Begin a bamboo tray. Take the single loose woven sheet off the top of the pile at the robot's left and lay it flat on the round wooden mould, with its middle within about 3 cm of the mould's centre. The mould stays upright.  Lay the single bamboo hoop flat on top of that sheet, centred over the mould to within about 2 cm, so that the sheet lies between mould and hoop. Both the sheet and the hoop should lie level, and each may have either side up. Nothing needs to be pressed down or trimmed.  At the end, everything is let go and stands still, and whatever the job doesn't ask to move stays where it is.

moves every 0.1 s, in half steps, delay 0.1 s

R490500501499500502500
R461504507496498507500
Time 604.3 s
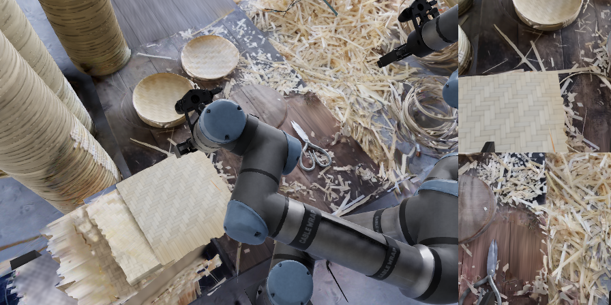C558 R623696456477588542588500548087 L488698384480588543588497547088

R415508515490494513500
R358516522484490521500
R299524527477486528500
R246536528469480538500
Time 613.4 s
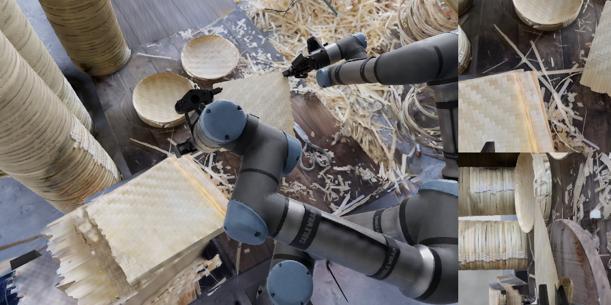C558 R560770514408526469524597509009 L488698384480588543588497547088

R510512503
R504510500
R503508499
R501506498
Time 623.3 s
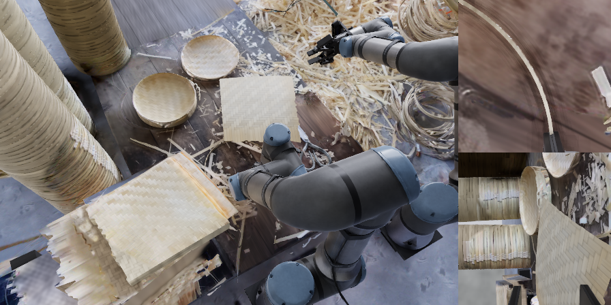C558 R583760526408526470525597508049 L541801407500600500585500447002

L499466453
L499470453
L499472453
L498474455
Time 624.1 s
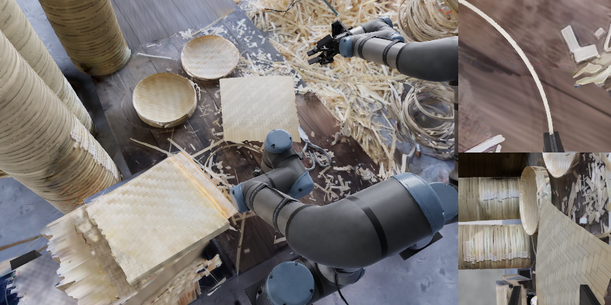C558 R583760526408526470525597508049 L541794397500600500585500447002

L499476458
L497474457
L499478462
L498446471
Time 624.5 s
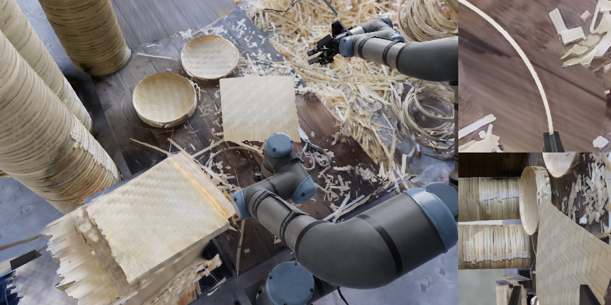C558 R583760526408526470525597508049 L540791392500600500585500447002

L499416481
L500408488
L500406496
L501432498
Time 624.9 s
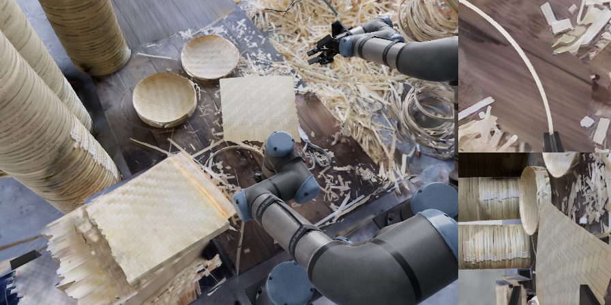C558 R583760526408526470525597508049 L540784389500600500585500447002

L500454500
L500474500
L500486500
L499492502
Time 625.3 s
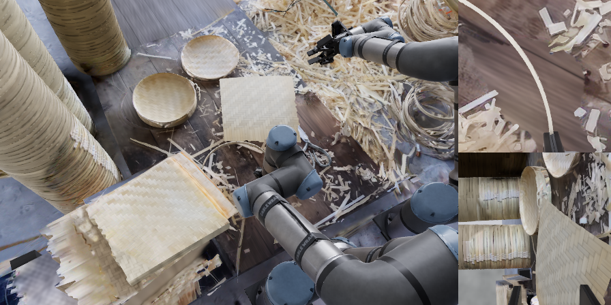C558 R583760526408526470525597508049 L540778389500600500585500447002

L499494502
hold
hold
hold
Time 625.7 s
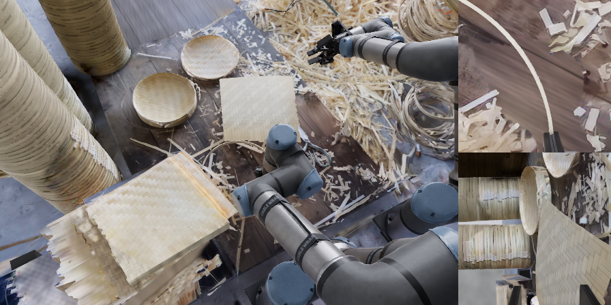C558 R583760526408526470525597508049 L540777389500600500585500447002

L496496514500504500498
L489484551500518500498
L482472607500538500498
L477464672498562499498
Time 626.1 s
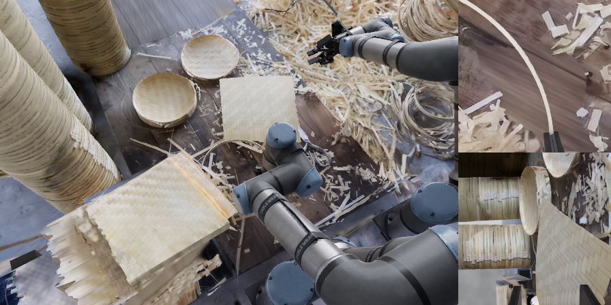C558 R583760526408526470525597508049 L540776391500600500583500445002

L477468732498582499498
L483484777498594499498
L492496726500576500498
L504516736500578500498
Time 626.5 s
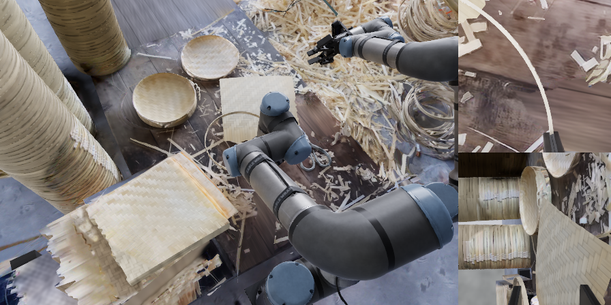C558 R583760526408526470525597508049 L536771416500600500564500423002

L517536727500576500498
L524546717500572500498
L526546679500560500498
L521538623500542500498
